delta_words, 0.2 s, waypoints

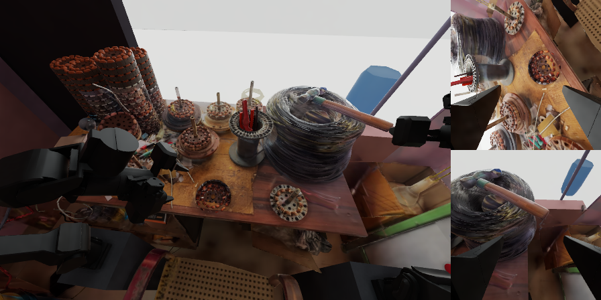R 458 281 295, 11 64 76, 99 -3 -12, 83. L -127 386 211, 61 72 34, -48 67 -56, 85. Camera 569, 0 76 65, 100 0 0

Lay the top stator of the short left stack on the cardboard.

done
